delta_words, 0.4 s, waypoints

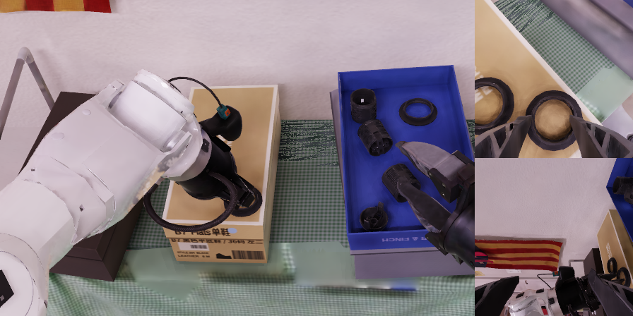R 88 652 486, -57 2 82, 3 100 -1, 70. L -117 831 596, 31 92 23, 69 -5 -72, 42. Camera 957, -11 78 62, 99 14 0

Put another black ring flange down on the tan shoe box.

R right 0 tipaway 0 open 1 L left 3 down 5 away 2 tipleft 1 close 11
